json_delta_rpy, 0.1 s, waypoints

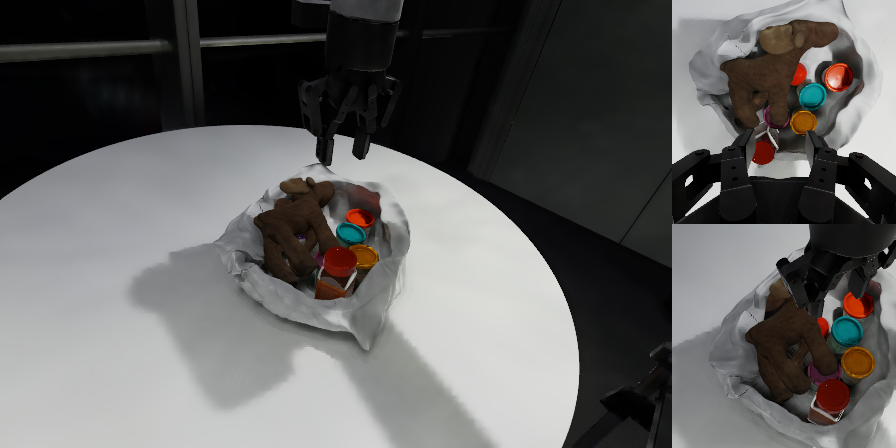R 644 65 227, 1 -1 -100, -20 -98 1, 46. Camera 342 420 438, 52 -63 -58, -70 -70 13

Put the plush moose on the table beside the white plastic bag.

{"arm": {"position": {"x": 20.3, "y": 5.7, "z": -65.9}, "rotation": {"roll": 0.4, "pitch": 0.3, "yaw": 1.1}}}
